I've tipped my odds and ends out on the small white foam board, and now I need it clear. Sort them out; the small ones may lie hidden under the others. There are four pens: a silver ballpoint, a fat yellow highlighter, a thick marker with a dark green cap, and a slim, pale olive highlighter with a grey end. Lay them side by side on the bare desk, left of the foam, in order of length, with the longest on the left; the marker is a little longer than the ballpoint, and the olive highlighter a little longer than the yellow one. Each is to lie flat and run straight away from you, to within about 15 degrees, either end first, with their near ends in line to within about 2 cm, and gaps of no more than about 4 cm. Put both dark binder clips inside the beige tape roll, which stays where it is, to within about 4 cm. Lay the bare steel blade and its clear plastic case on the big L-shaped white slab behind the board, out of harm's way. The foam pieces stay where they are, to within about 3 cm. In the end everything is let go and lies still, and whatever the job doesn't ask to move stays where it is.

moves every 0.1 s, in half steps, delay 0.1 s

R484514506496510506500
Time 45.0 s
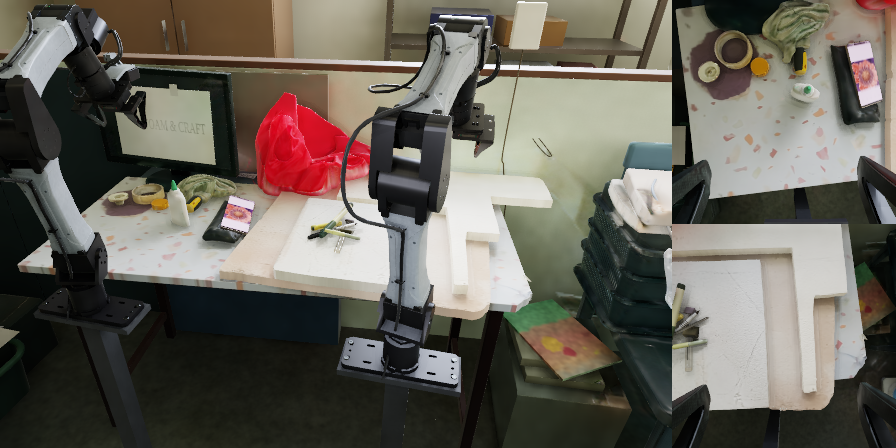C530 R556580463507589544597504477098 L386580507508589545598502479098

R470526513492522512500
R456538519488536518493
R455544521485546520493
R455548521483554522490
R455546521483558522493
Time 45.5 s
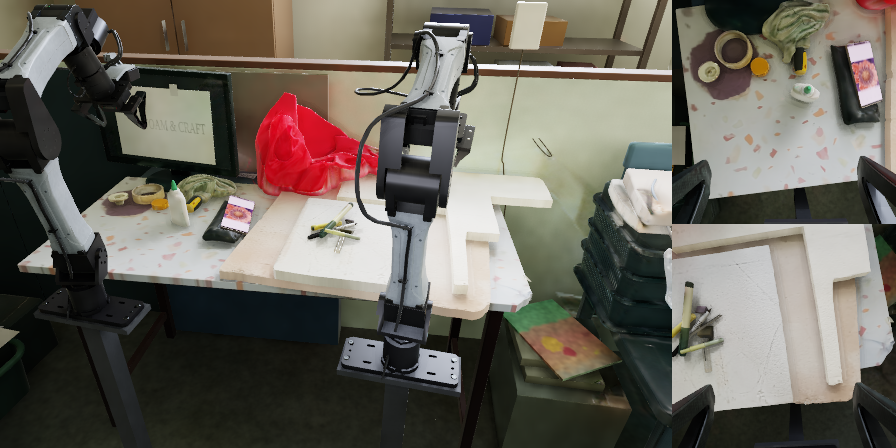C530 R546587467503593536592512463089 L386580507508589545598502479098

R455546521483560522489
R456546519481560522492
R454546517481560522490
R452548519481560520493
R450546519481558520490
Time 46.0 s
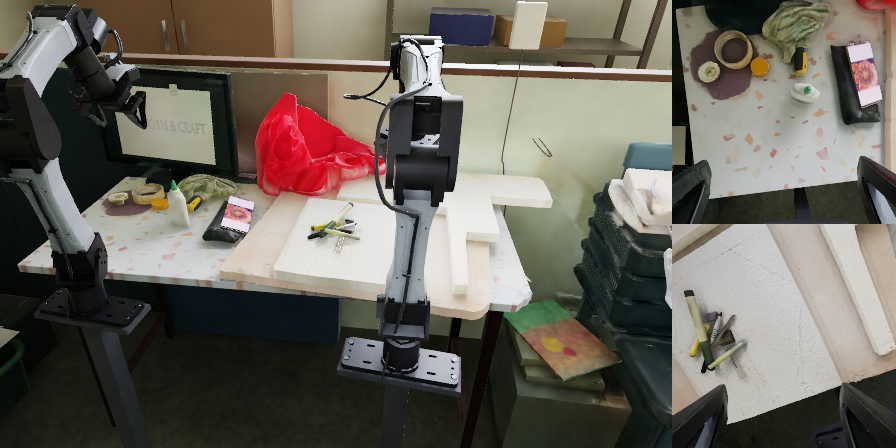C530 R534597472497597523571518432070 L386580507508589545598502479098

R450546519481558520493
R448546519481558522489
R443546521483556524492
R439546522483556526490
R437546522483554526493
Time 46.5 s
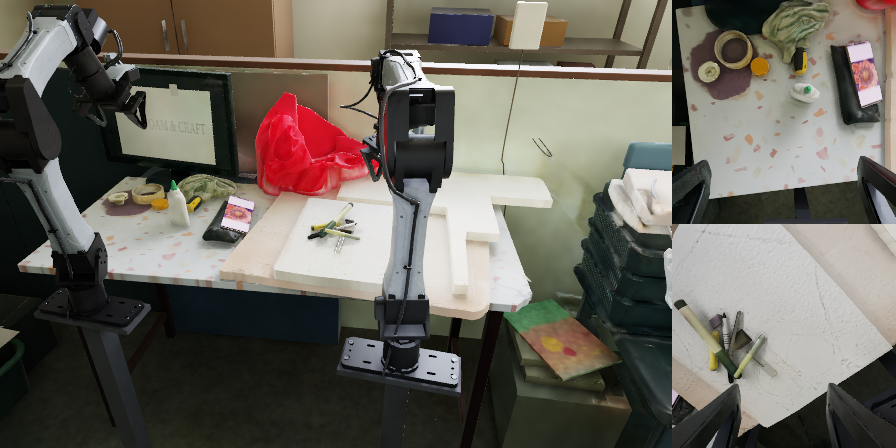C530 R524607477490599512544515411053 L386580507508589545598502479098

R435546520481554526489
R433546520481554526492
R433548520481554526490
R435548520479554525493
R454534511484540518500
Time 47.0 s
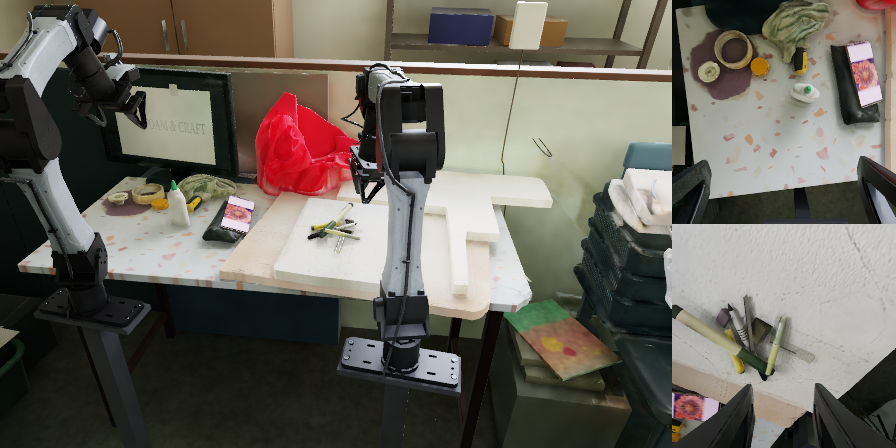C530 R513616482479597507513510401038 L386580507508589545598502479098

R458532507486534516492
R460530507488530516493
R460534509488528516500
R466530503488522512500
R472526501490516508500
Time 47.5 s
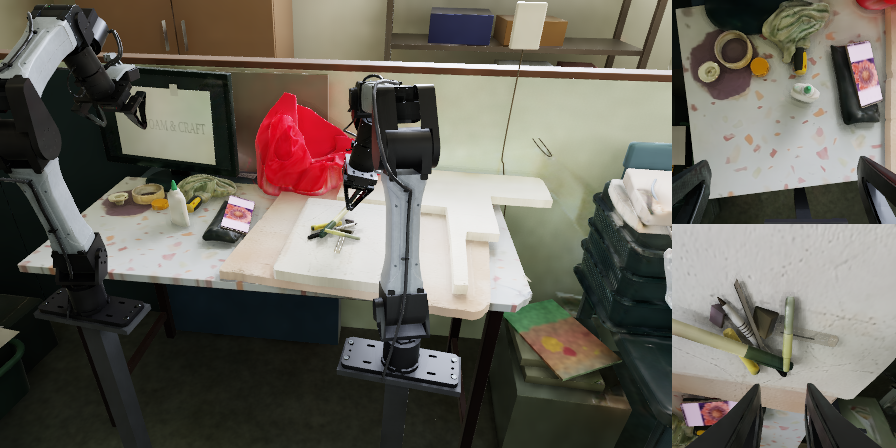C530 R508621484473596506497505400031 L386580507508589545598502479098

R478524499494510504500
R482524500494506502500
R484526498494504502500
R484524500
R484524498
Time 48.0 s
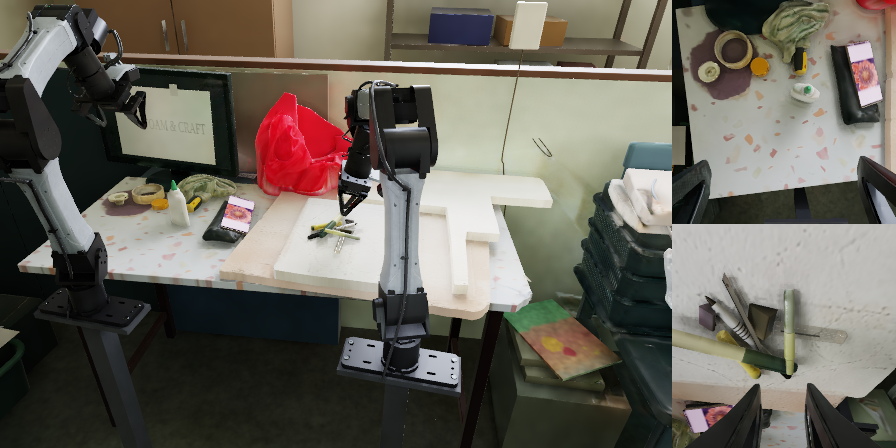C530 R506624484472596506493504400031 L386580507508589545598502479098

R484522498
R488518498
R490512498
R492510498
R492508498
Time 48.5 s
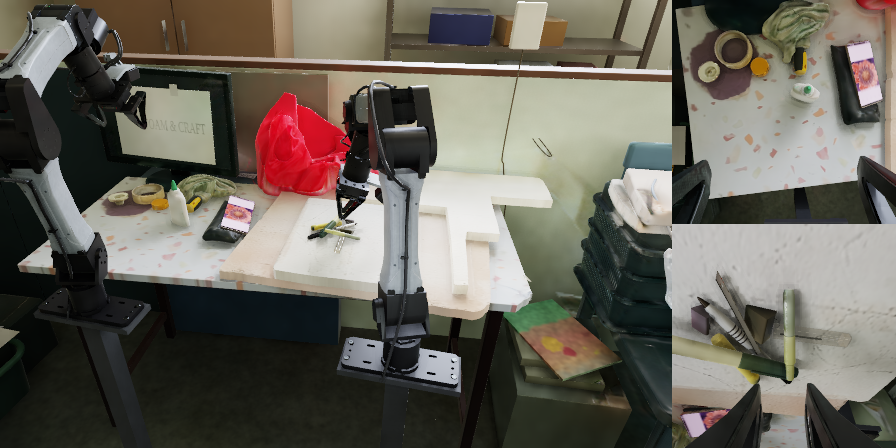C530 R505626484471596505493503400031 L386580507508589545598502479098

R492508498
R492508498
R492508498
R494504498
hold
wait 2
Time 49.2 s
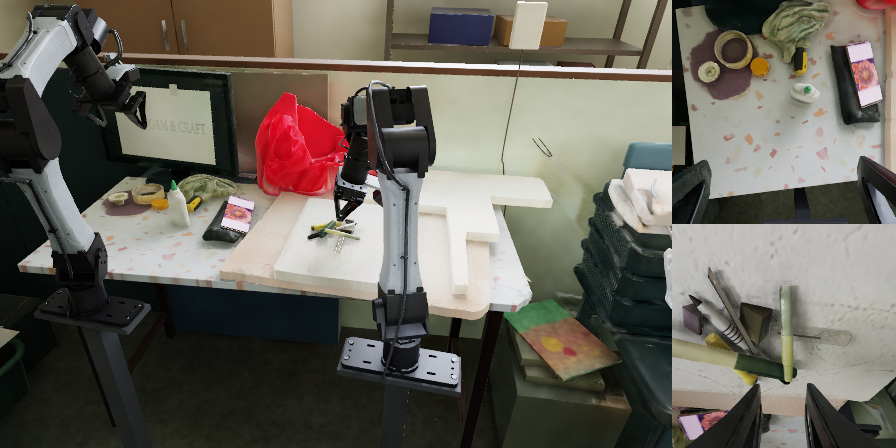C530 R504627484471596504492502400031 L386580507508589545598502479098

hold
R502512494
R506526488498498502500
R502532488498498502495
R498526494500496502495
R496522498
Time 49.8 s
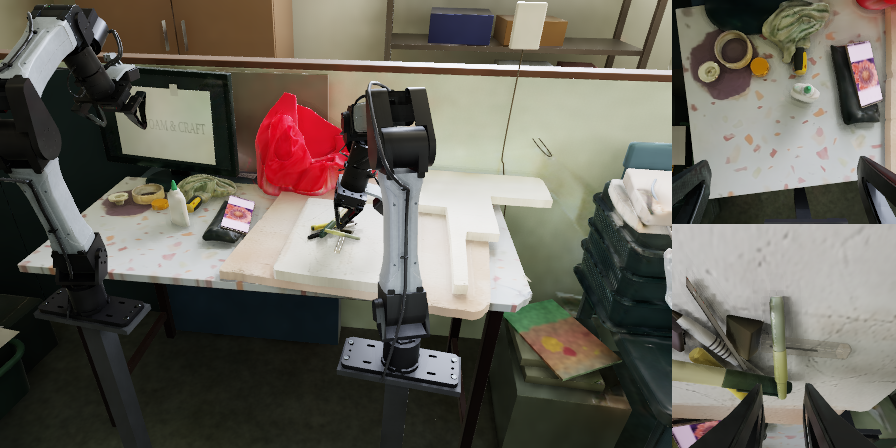C530 R504632483470595503492501400026 L386580507508589545598502479098

R496522498
R496516498
R496514498
R496514500
R496512500
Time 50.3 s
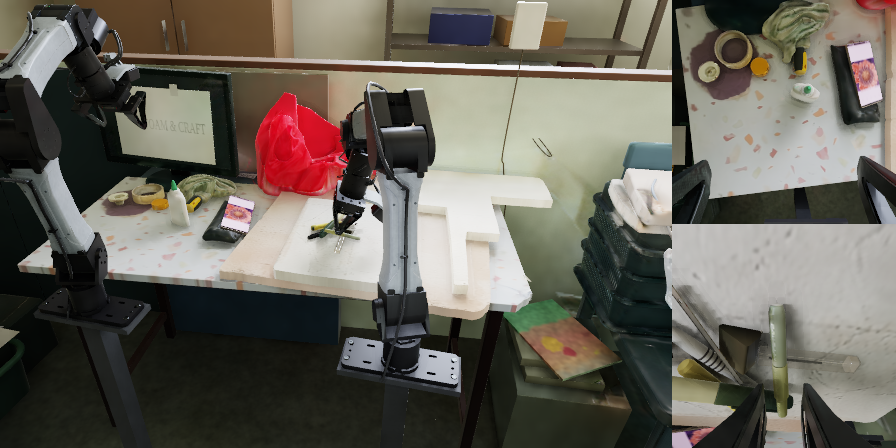C530 R503636483470595503493501400026 L386580507508589545598502479098

R498512498
R498512498
R498512500
R496510502502500500500
R498508502
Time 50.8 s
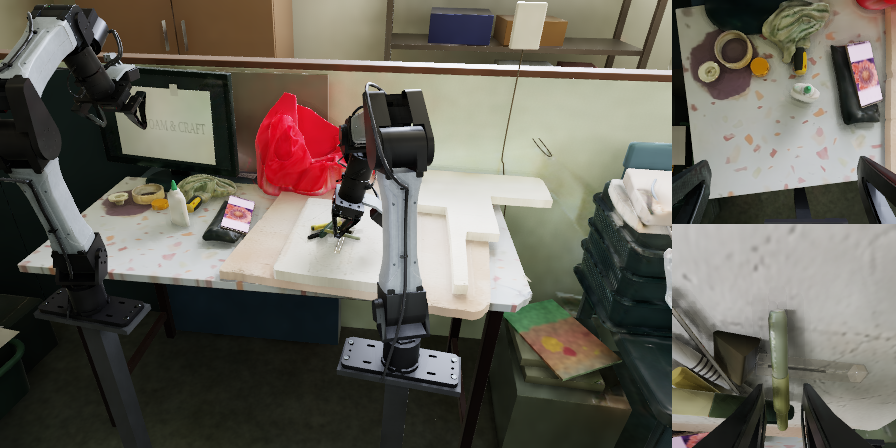C530 R502638483470595504494502400026 L386580507508589545598502479098

hold
hold
hold
hold
R500500500500500500481
R500498500500500500481
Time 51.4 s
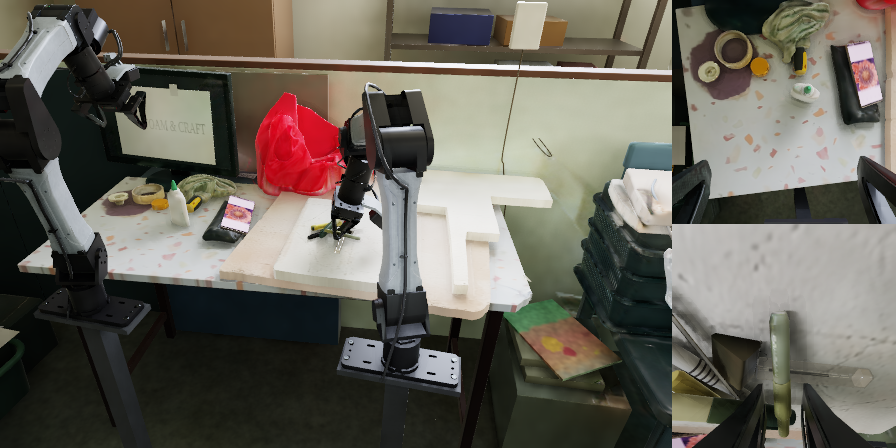C530 R502639483470595504493502400014 L386580507508589545598502479098

R500498500500500500494
hold
hold
hold
R506476508504500500500
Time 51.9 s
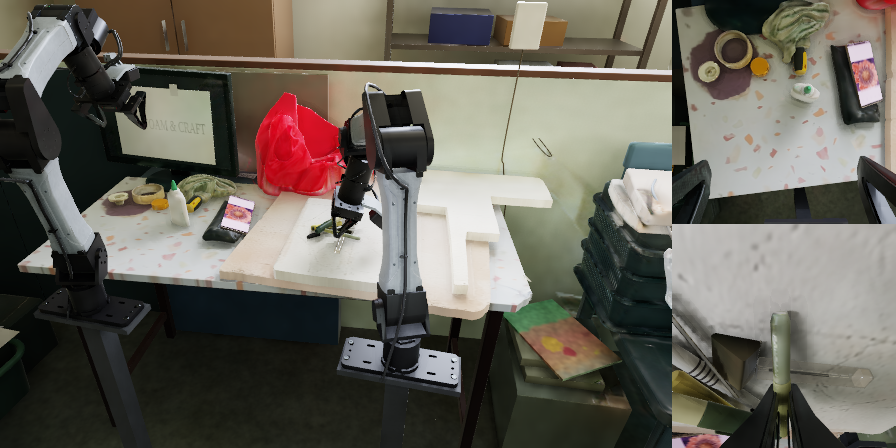C530 R502639483470595504493502400009 L386580507508589545598502479098

R510454516508500500500
R515434520510500502500
R519416527514498502500
R515430524514498502500
R511448524516498502500
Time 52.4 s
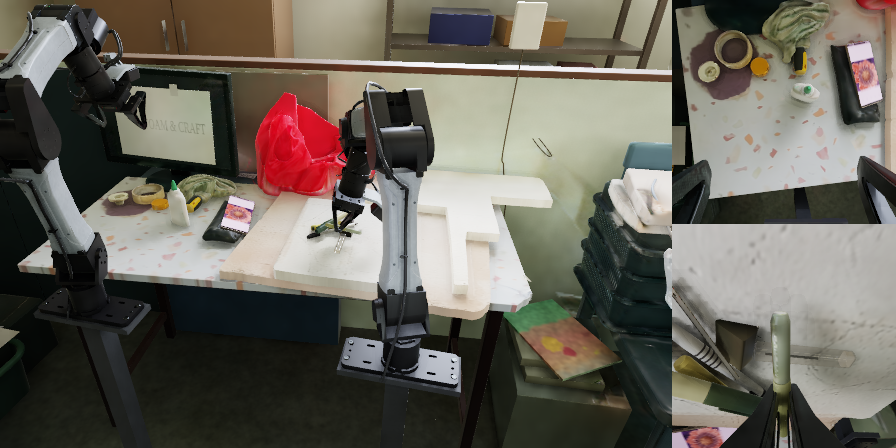C530 R503633483470595502494500400009 L386580507508589545598502479098

R507460520514498502500
R508462516514500502500
R508462516514500502500
R508462516514500502500
R506466516512500502500
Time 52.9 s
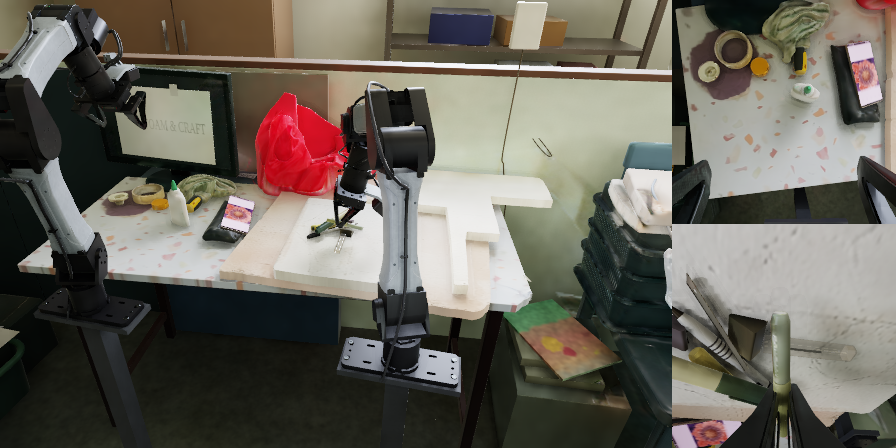C530 R504631484470595504494503400009 L386580507508589545598502479098

R504478510508500500500
R502494502
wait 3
R480502495500492498500
R460504493502486498500
R436504492504476498500
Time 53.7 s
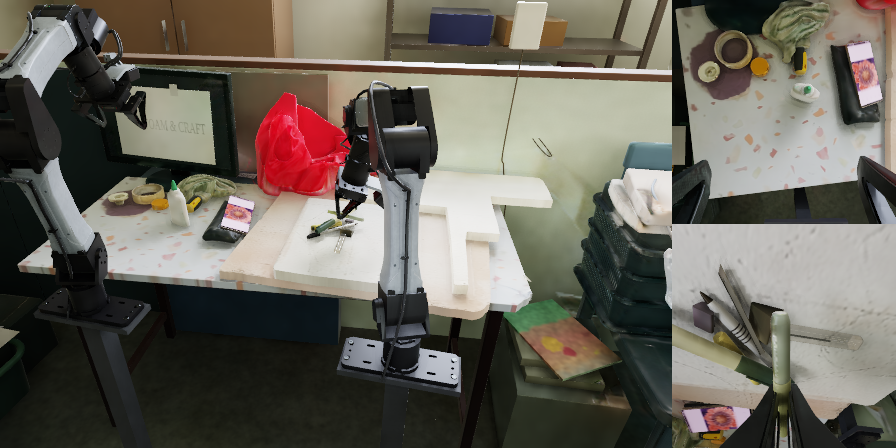C530 R503628485469595507495506400009 L386580507508589545598502479098

R416506488506468496500
R410508492508466494500
R414512496510466494500
R416516498510466492500
R418522498506466490500
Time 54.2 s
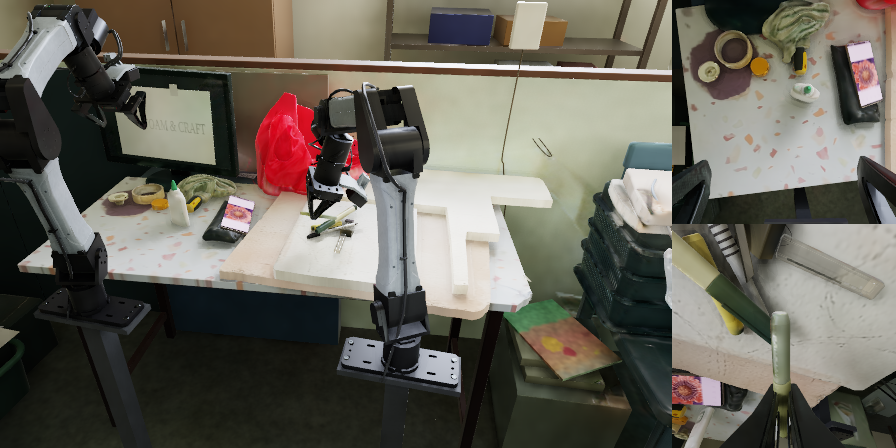C530 R484626482468594506520513403009 L386580507508589545598502479098

R416528498506466490500
R418532496506466490500
R418530496506466488500
R416530498508464488500
R416530496508464488500
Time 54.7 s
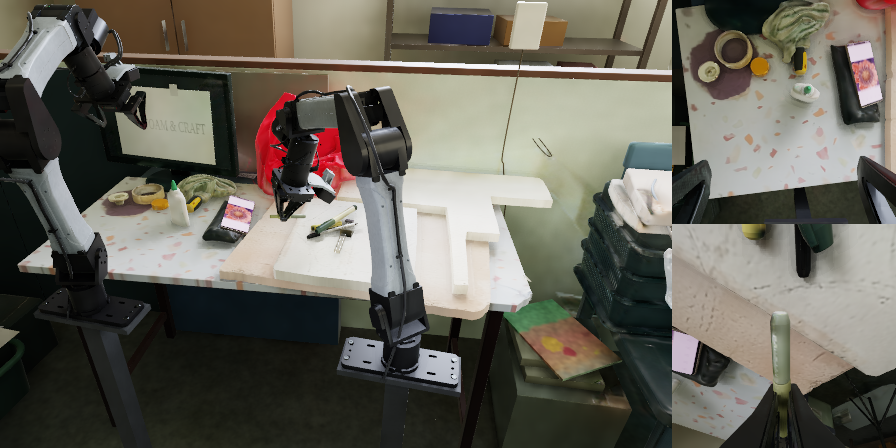C530 R468626480468595505540518410009 L386580507508589545598502479098

R418532492506464488500
R418532492506464488500
R416534492508464488500
R416534492508464486500
R418536490506464486500
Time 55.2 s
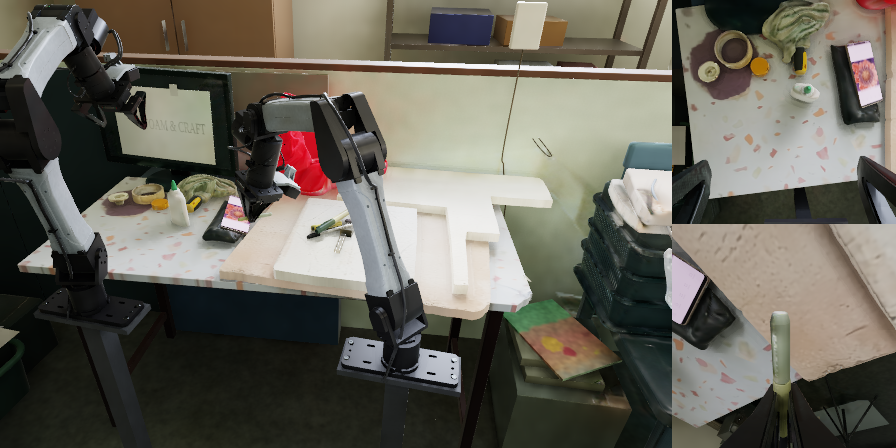C530 R451627479469595504561523424009 L386580507508589545598502479098

R418536492508464486500
R418538492508464488500
R416540490508464488500
R416542490508464488500
R416552492512464488500
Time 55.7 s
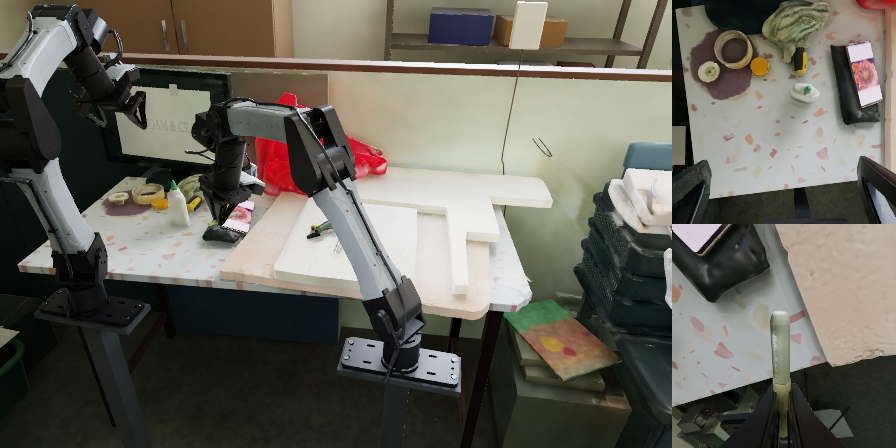C530 R434627477472596502577524441009 L386580507508589545598502479098

R418562492514462490500
R432580492514462490500
R444592493512464490500
R464578497508474490500
R478578497506478488500
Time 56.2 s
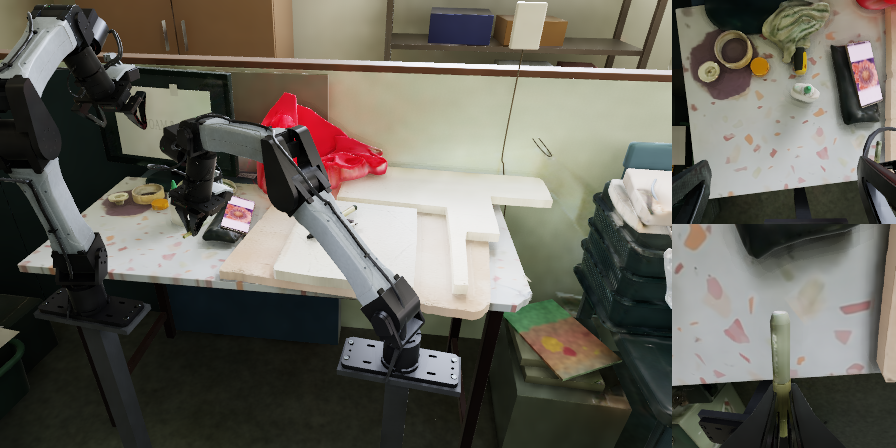C530 R421636476471596504588528461009 L386580507508589545598502479098

R482576500504480486500
R484578498504480486500
R488580494502482486500
R492574490500488486500
R492566492500492490500
